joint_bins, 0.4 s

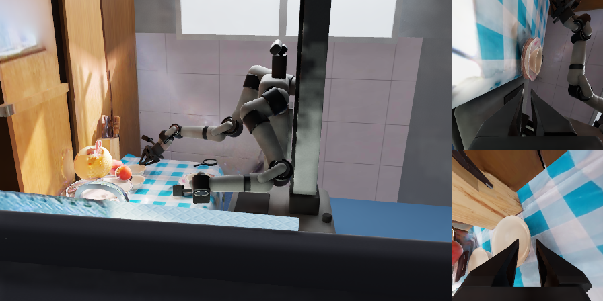R joints -9 -26 22 -78 5 45 3, 681 -122 53, 72 14 -68, -29 -83 -48, 30. L joints 30 44 30 -117 93 89 -18, 321 206 87, 19 -89 -41, 9 -40 91, 13. Torso joints 154. Base. Camera -12 1772 842, 14 -93 -34, -99 -14 0

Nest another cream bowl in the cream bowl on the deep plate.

115 131 136 154 128 113 125 92 128 128 128 128 128 128 128 39 128 128 128 128
